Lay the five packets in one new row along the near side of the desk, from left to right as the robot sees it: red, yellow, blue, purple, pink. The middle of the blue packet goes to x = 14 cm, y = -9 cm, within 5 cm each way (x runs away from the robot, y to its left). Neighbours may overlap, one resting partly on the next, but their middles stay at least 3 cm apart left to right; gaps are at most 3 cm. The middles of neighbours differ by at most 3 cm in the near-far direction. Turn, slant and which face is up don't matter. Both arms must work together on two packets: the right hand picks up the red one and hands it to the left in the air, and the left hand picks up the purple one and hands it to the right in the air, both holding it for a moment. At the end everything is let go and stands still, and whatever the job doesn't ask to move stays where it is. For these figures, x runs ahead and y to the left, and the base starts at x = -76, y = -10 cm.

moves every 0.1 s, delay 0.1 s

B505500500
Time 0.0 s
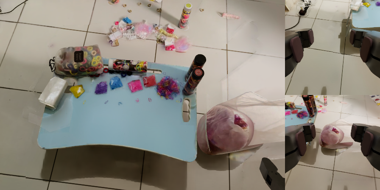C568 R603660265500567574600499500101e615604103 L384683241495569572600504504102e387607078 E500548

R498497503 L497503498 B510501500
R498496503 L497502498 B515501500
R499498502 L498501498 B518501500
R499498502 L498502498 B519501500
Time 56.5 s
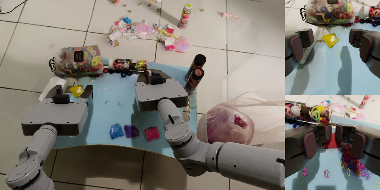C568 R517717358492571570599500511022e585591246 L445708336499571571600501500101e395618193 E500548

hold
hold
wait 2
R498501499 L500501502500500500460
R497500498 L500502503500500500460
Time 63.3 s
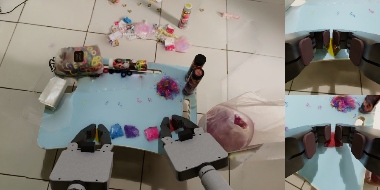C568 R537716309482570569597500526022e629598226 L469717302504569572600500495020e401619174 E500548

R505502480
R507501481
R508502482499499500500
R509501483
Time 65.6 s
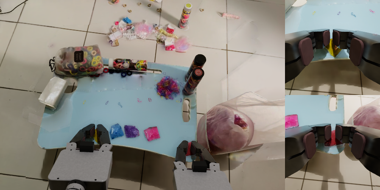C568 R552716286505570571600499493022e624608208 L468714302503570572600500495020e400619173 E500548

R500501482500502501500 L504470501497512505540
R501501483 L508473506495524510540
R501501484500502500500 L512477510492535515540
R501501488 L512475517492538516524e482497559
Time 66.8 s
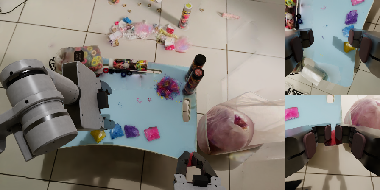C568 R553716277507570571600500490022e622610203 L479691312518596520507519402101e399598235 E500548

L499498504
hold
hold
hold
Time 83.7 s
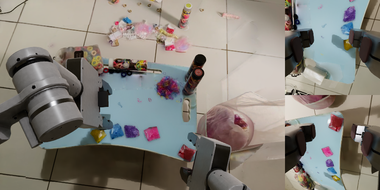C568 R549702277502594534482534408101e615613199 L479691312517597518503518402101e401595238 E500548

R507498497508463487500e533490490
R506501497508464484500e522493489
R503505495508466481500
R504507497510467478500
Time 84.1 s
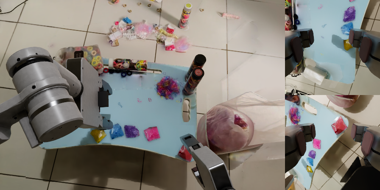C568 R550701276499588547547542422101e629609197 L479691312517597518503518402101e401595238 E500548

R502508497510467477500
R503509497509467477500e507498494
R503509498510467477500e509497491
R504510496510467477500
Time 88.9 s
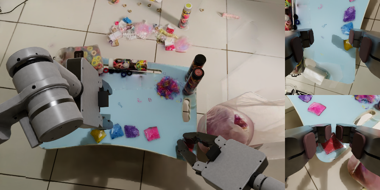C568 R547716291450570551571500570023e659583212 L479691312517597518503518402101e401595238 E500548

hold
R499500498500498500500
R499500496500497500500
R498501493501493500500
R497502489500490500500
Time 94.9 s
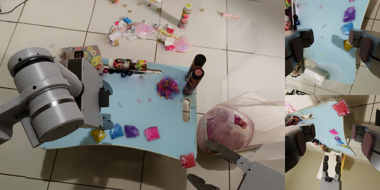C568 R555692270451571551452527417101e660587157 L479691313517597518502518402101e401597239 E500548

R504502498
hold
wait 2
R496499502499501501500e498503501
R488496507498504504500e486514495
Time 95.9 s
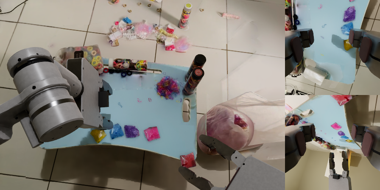C568 R549690275452570553439516423101e648595152 L479691312517597518503518402101e401597239 E500548

R499501505487522509500e429528474
R503508495487520508500e433519478
R503508491489516507500e445512483
R502507491492510505500e465506490
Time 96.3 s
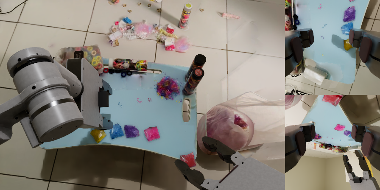C568 R550692275459575552419495442101e623606142 L479691312517597518503518402101e401597239 E500548

R500502497497504502500e486502497
hold
hold
hold
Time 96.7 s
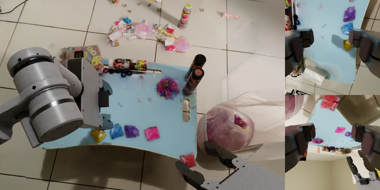C568 R550693274460576551415490448101e616607139 L479691313517597518503518402101e401597239 E500548

hold
R498498501e501500500
R491492503502499502500e505498499
R482485506505497505500e511496498
R475478508507496506500e516494498
R471473506508497508500e521492498
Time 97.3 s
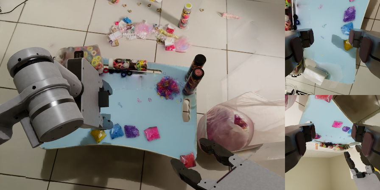C568 R543687276454570554418488445101e620605139 L479691313517597518503518402101e401597239 E500548

R469468504509497509500e525489497
R472468501508498510500e528488498
R477468501507499511500e529487500
R486473500505502510500e531485500
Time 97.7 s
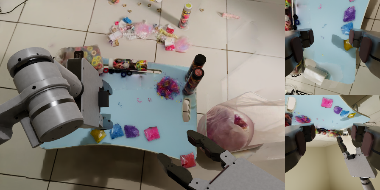C568 R532673278443556560421483441101e629601139 L479691313517597518503518402101e401597239 E500548

R497480499503505509500e532483501
R508488498502506508500e532481501
R521500497500508506500e531479502
R533513495497511503500e530479503
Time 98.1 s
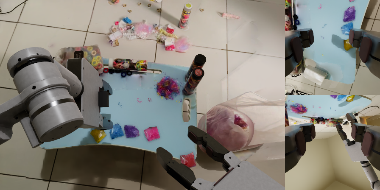C568 R534663280442544569419474448101e643593140 L479691313517597518503518402101e401597239 E500548

R543526491494513501500e529479504
R549530489494512498500e525480504
R554535486494511495500e520481502
R555538483493511494500e519483503
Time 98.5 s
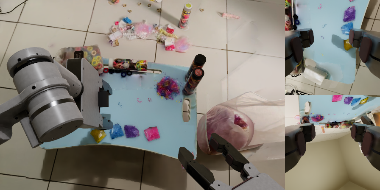C568 R554675277457551574410472467101e654585142 L479691312517597518503518402101e401597239 E500548

R552536481493509494500e517484505
R545531481494507494500e514487504
R535524485496505495500e509491503
R520514490498503497500e505495502
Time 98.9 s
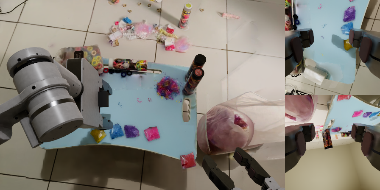C568 R574688271470561574405478480101e659579144 L479691312517597518503518402101e401597239 E500548

R508505496e502498501
R501502499
R500501500
hold
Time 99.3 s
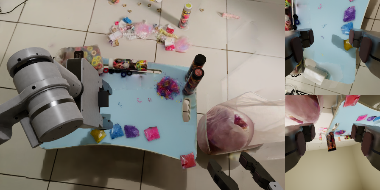C568 R576690270472561574404479481101e660580146 L479691312517597518503518402101e401597239 E500548

hold
R495504499494500498500
R491508498489500496500
R476513498479501495500
R467521498470501491500
R456527493462499489500e382596553
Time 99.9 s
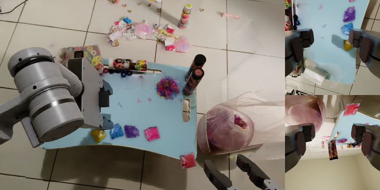C568 R576696271483579559401488488101e649591158 L479691313517597518503518402101e401596239 E500548

R437532486454498490500e361597600 L499498499
R422530485455496494500e373571630
R428521495461495494500e393532636 L500503500
R459517512482498497500 L500503500
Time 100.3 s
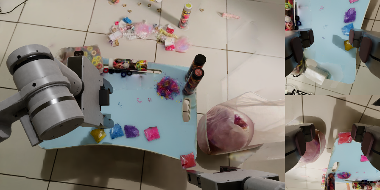C568 R555710264498600506401498490101e614614185 L479690313517597518503518402101e401594239 E500548

R487528506493500498500
R498527503497500499500
R498520505
R500511506
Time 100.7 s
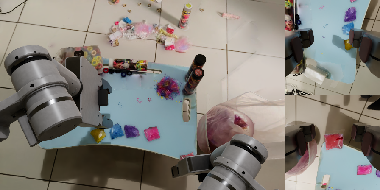C568 R553720266500600499400500491101e602615201 L479690313517597518503518402101e400594238 E500548

R500505504
R500501503
hold
hold
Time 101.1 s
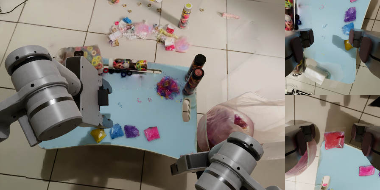C568 R553722267500600499400500491101e601615202 L479690313517597518503518402101e400595238 E500548

hold
R500500501500500500476
R500500501500500500476
R500500501500499500506
R500500501
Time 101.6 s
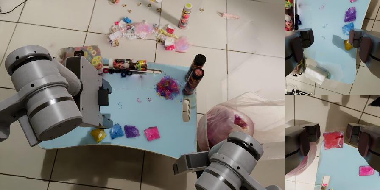C568 R553722267500600499400500490077e601615202 L479690313517597518503518402101e400595238 E500548

R500500502
R499500502
R500500501500499500488
R500500501500499500489
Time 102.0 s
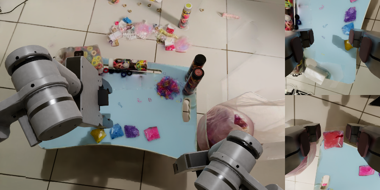C568 R553722268500600499401500490063e601615203 L479690313517597518503518402101e400595238 E500548

R500500501500499500495
R500500501500499500493
R500500500500500500506
hold
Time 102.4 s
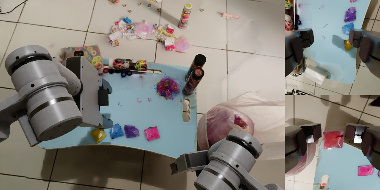C568 R553722268500600499401500489052e601615203 L479690313517597518503518402101e400595238 E500548

R500499500500500500506
hold
hold
hold
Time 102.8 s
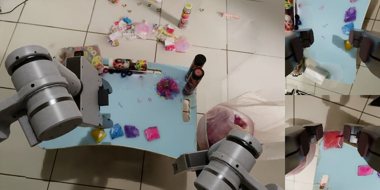C568 R553722268500600499401500489056e601615203 L479690313517597518503518402101e400595238 E500548

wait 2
R500500500500500500494
R500500500500500500494
R500500500500500500508
hold
R500500500500500500505
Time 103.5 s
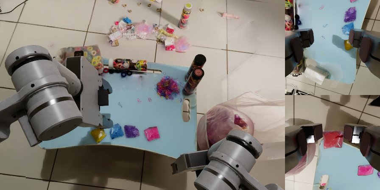C568 R553722268500600499401500489049e601615203 L479690313517597518503518402101e400595238 E500548

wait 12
R500499499
R500497499
R500492499
R499488499
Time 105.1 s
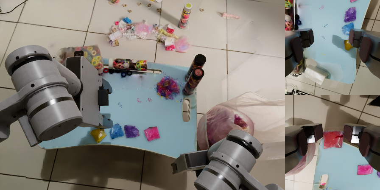C568 R552721268500600499401500488049e601615203 L479690313517597518503518402101e400595238 E500548

R497483503
R495479508
R490480517
R487482523
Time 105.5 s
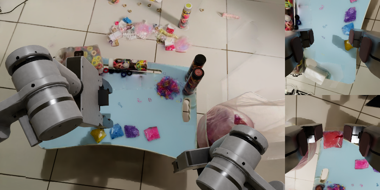C568 R551713271500600499401500488049e599614206 L479690313517597518503518402101e401595238 E500548

R489487520
R492492514
R496497507
hold
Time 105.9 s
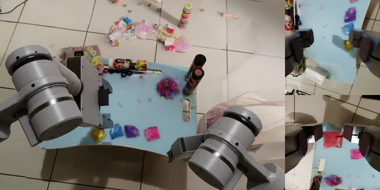C568 R547710277500600499401500488049e596612212 L479690313517597518503518402101e401595238 E500548

hold
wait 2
R495499504501496500500
R490498507501492500500
R479497516503482500500
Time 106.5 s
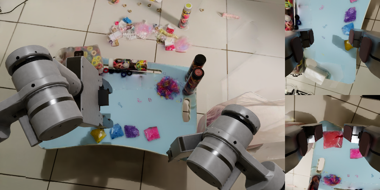C568 R546710278500600500401500483049e595611214 L479690313517597518503518402101e401595238 E500548

R470496523505475500500
R465495527506471500500
R463494529506469500500
R462494530506469500500
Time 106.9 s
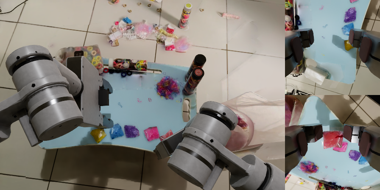C568 R531708288497600507417502444049e591608222 L479690313517597518503518402101e401595239 E500548

R462494530506470500500
R462494530506470500500
R462494530506469500500
R463494530506469500500e491479528
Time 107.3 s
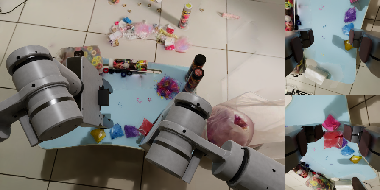C568 R514706299491599513451507413049e586602232 L479690313517597518503518402101e401595239 E500548

R463494530506470500500e490477528
R466494530506471500500
R467495528506473500500
R477496520504481500500
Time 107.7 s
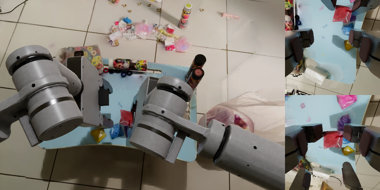C568 R498705310484597516493515401049e582594241 L479690313517597518503518402101e401595238 E500548

R486497513502489500500
R494498506501495500500
R498499502e501495505
Re502497504
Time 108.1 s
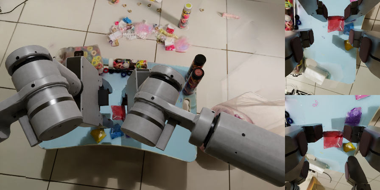C568 R494704313482597516503517401049e578591244 L479690313517597518503518402101e401595238 E500548

hold
hold
hold
hold
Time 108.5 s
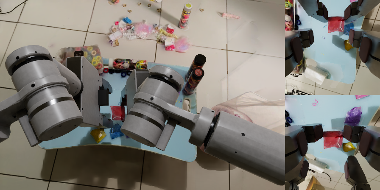C568 R494704313482597516504517401049e579590245 L479690313517597518503518402101e401595238 E500548

hold
L502503500501500500494
L504507499501499500494
L508516496
L511522495
L509523496
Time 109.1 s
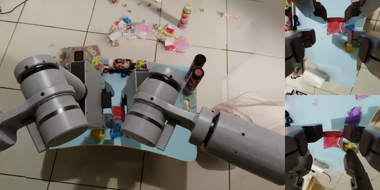C568 R494704313482597516504517401049e579590245 L481695313517597520504519402092e402596237 E500548

L507521499500500501505e515502493
L504515500500500501488e513502494
L504509499500500500492
L501504500500500500508
